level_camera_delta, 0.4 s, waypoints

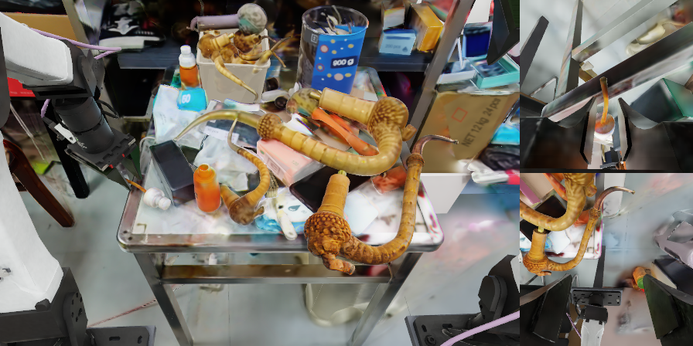R 360 246 450, -4 90 44, 100 1 7, 87. L -242 532 465, 6 99 11, 54 -13 83, 25. Camera 550, 1 74 67, 100 -2 0

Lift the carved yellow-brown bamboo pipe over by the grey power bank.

R483514505499504500500 L501486497499501499501
